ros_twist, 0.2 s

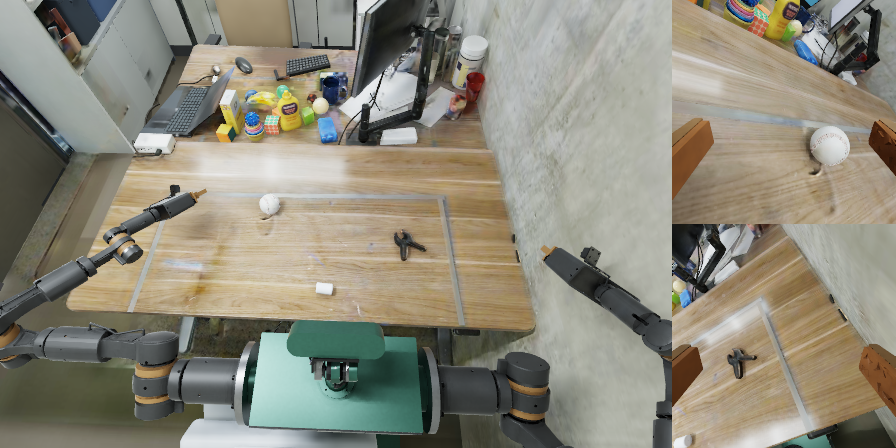R 263 -488 373, 77 0 -64, -33 -85 -40, 72. L 569 483 162, 78 -49 -38, -21 -78 58, 72. Camera -95 -14 1099, 51 3 -86, 4 -100 -2

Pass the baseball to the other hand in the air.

right_twist: {linear: {x: 0.000, y: 0.000, z: 0.000}, angular: {x: 0.00, y: 0.00, z: 0.00}}
right_gripper: {position: 0.072}
left_twist: {linear: {x: -0.002, y: -0.007, z: 0.034}, angular: {x: -0.62, y: -0.02, z: 0.09}}
left_gripper: {position: 0.072}
